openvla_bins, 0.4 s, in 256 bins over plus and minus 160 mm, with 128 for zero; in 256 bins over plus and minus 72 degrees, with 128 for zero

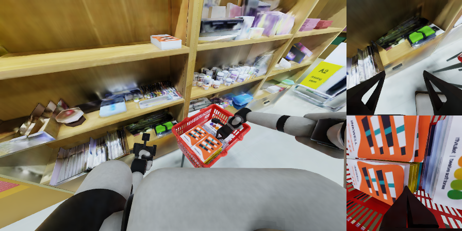R 303 157 707, -34 67 65, 75 -22 62, 0. L -182 203 688, -12 -9 99, 98 14 13, 89. Base. Camera 138, 0 -70 -72

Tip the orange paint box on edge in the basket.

122 104 98 133 125 118 0 128 128 128 128 128 128 253 128 128 128
